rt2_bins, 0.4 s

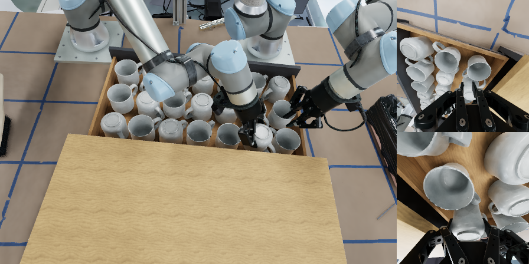R 498 254 106, 22 44 -87, -89 45 1, 76. L 471 338 161, -2 -37 -93, 98 19 -10, 26. Camera 878 14 795, -49 7 -87, 2 100 7

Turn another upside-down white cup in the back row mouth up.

0 128 127 147 128 128 128 151 129 123 135 109 144 149 179
